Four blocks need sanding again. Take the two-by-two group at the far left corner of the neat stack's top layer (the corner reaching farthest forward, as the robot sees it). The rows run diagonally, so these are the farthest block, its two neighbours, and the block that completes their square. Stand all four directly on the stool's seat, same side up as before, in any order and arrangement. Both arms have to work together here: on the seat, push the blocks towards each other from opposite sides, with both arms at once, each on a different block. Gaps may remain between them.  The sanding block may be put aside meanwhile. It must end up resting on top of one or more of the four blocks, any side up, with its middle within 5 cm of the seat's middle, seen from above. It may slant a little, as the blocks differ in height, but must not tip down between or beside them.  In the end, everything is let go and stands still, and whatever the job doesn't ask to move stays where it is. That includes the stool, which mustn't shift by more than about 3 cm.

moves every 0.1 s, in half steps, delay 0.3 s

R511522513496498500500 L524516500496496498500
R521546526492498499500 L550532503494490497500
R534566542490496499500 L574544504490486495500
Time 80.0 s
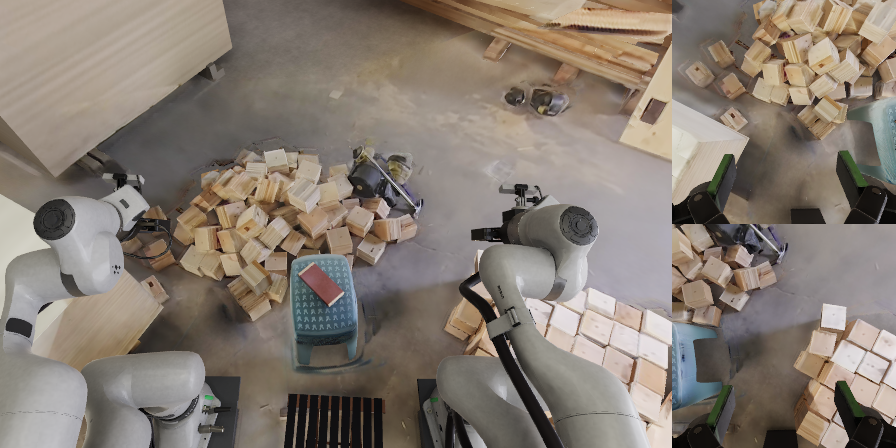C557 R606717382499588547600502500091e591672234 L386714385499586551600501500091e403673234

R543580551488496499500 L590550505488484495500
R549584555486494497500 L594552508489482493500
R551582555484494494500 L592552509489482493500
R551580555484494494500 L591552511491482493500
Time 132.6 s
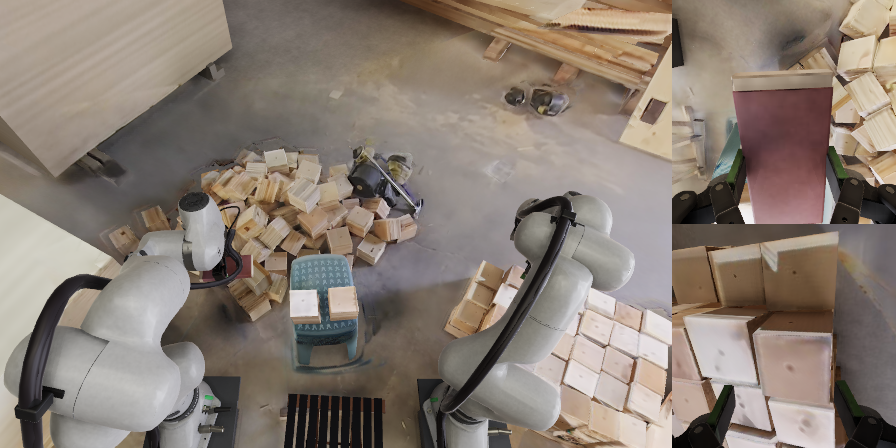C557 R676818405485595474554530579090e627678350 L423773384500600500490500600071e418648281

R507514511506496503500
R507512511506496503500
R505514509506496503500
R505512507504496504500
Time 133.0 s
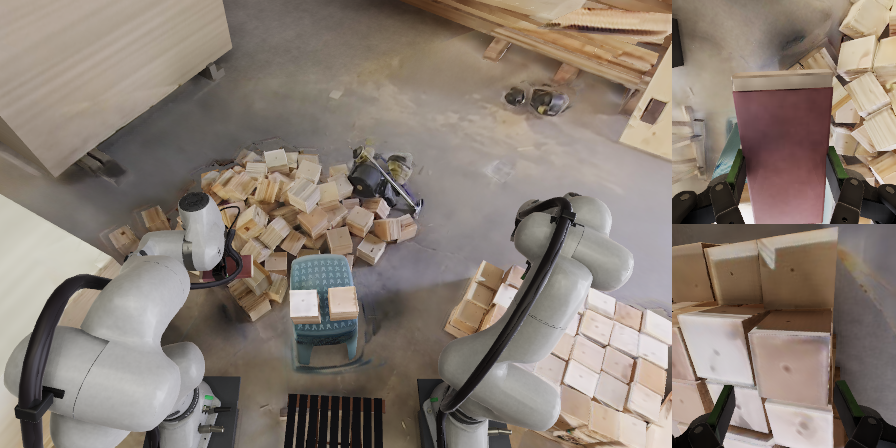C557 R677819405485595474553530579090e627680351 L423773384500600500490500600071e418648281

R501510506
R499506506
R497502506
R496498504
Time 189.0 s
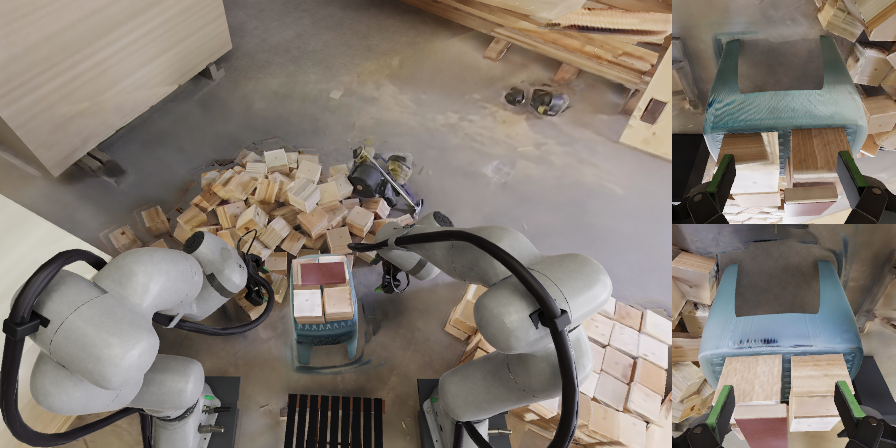C557 R536789385458591497510501400091e585647309 L454789377541591506490498599091e410646298

R496508504 L506506501
R496508504 L506506501
R496508504 L506506501
R496506504 L506506501
R496506504 L506506501
R495504506 L506504503
R495502508 L504502504
R495500506 L503500506
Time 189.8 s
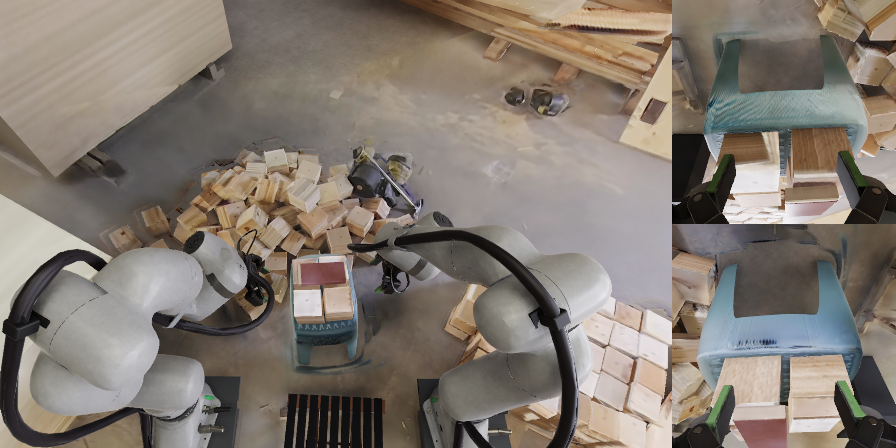C557 R536789384458591496510500400091e585647310 L455790376541591506490498599091e410646298

R498500504 L503498506
L501498506
L500500504
hold
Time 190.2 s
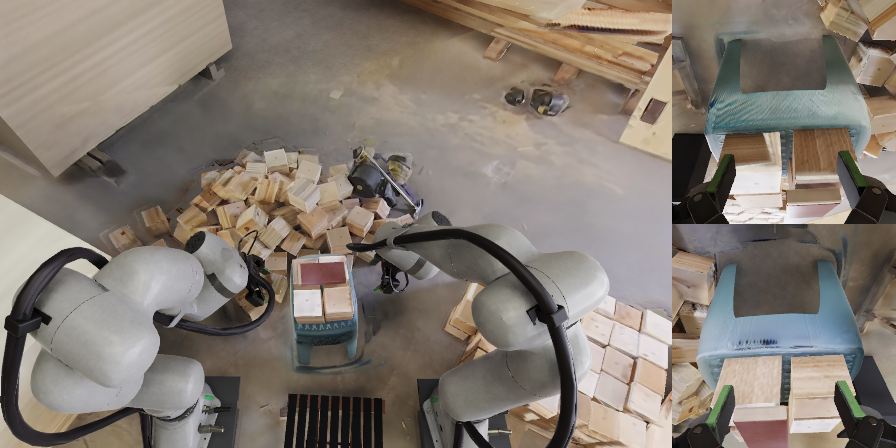C557 R535790385458591496510500400091e584647311 L455790376542591505490499600091e410646299

hold
hold
hold
hold
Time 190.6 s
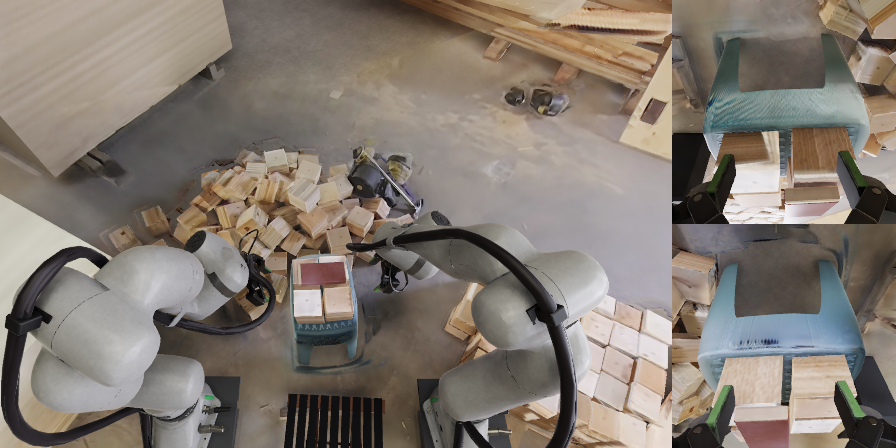C557 R535790385458591496510500400091e584647311 L455790377542591505490499599091e410646299

hold
hold
hold
hold
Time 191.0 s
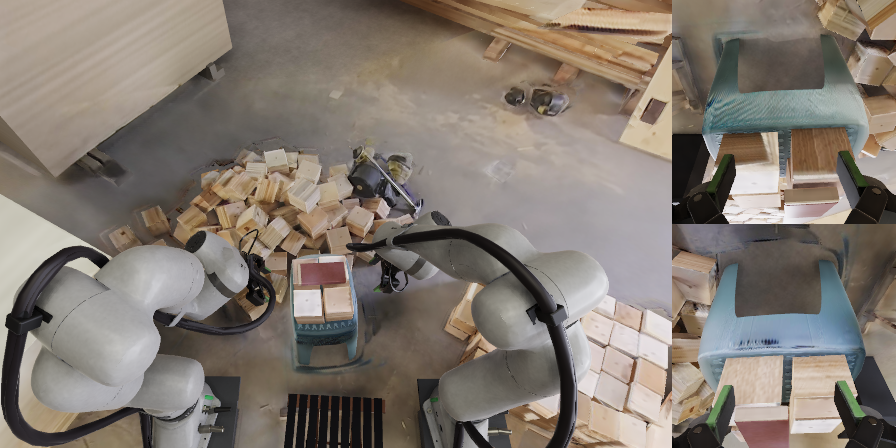C557 R536790385458591496510500400091e584647311 L455790377541591506490498599091e410646299

hold
hold
hold
hold
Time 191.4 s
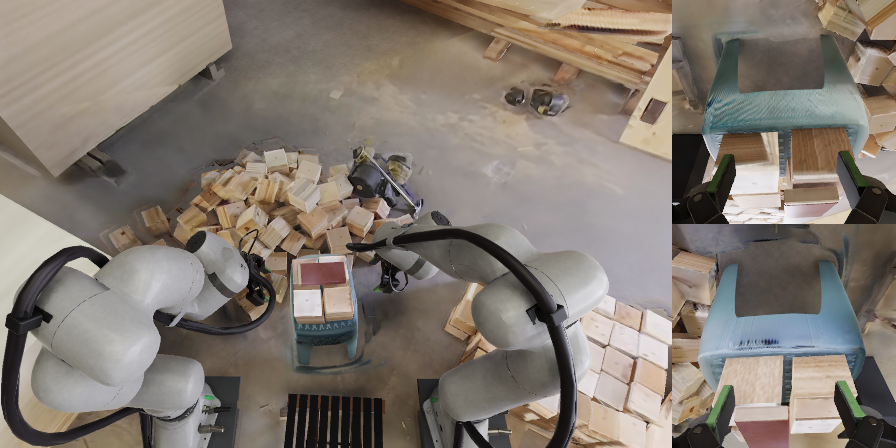C557 R536790385458591496510500400091e584647311 L455790377541591506490498599091e410646299

hold
hold
hold
hold
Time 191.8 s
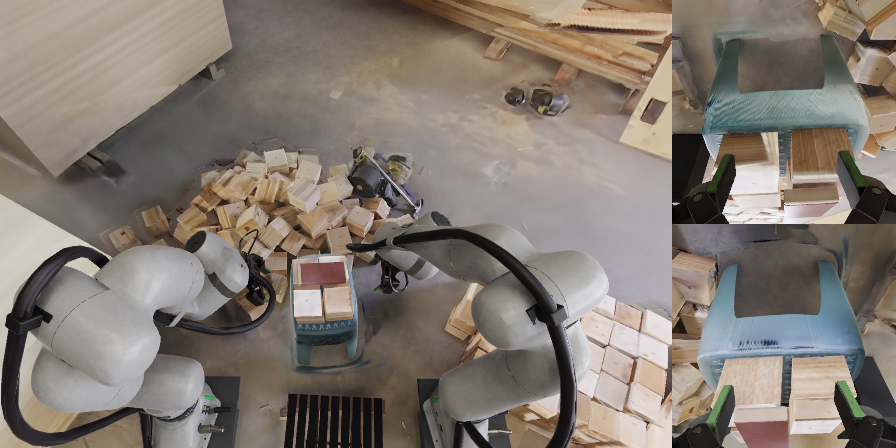C557 R536790385458591496510500400091e584647311 L455790377541591506490498599091e410646299

done
